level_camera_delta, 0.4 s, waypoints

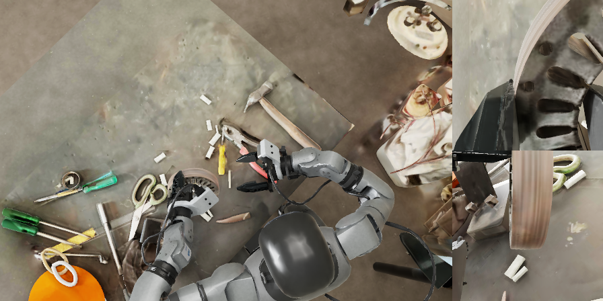R 36 1261 153, -96 26 -15, 0 49 87, 79. L -106 1258 141, 0 55 84, 46 74 -49, 30. Camera 1385, 0 99 17, 100 0 0

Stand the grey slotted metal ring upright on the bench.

R494499493499496503501 L507490501508503499470
